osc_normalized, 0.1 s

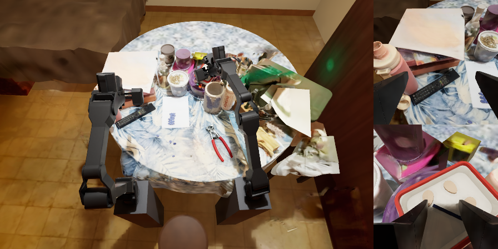R 621 -106 126, 64 28 -71, 39 -92 -1, 39. L 353 277 281, 78 3 -63, 3 -100 -1, 86. Camera -195 31 940, 51 -2 -86, -3 -100 0

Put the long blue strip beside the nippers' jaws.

[0.003, -0.011, 0.004, -0.001, -0.002, -0.007, 0.10, 0.000, 0.000, 0.000, 0.000, 0.000, 0.000, -1.00]
